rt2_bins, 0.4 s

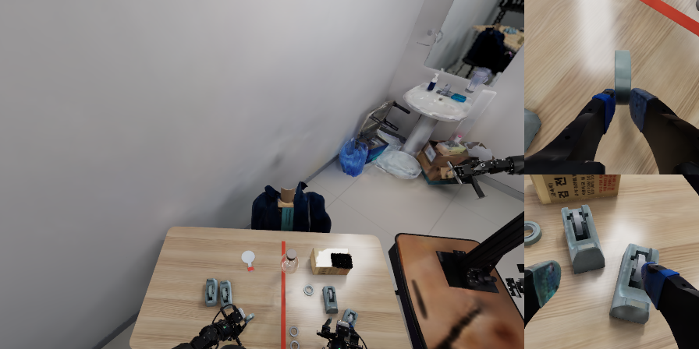R 214 -228 124, 86 -27 -44, -26 -96 9, 64. L 205 160 78, 46 -59 -66, -79 -61 0, 12. Camera -69 66 1278, 68 4 -73, 6 -100 -1

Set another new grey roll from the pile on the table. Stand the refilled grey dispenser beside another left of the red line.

0 124 109 111 143 147 107 76 123 137 119 132 131 131 255
